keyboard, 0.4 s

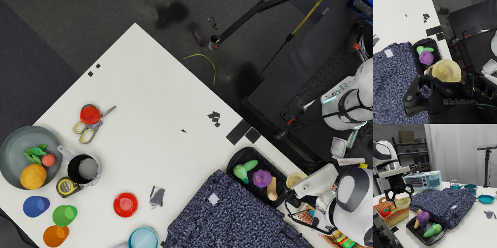R 375 1036 -56, -19 93 31, 87 2 49, 81. Camera 1215, 0 99 14, 100 0 0

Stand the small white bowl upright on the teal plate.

> d86 f6 s61 i3 q11 j1 x39
